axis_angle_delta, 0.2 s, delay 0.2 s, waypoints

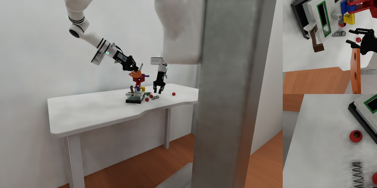R 288 -95 49, -4 26 -96, 99 16 0, 32. L 221 128 214, -22 -79 -57, 33 -61 72, 5. Camera -428 576 273, 78 -58 -24, -60 -80 0

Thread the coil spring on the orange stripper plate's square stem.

right position: -0.1 0.5 -1.9; rotation: -0.21 -0.09 -0.97 0.6; gripper: 3.3
left position: 0.1 0.0 0.0; rotation: 0.57 -0.47 -0.67 0.7; gripper: 0.0
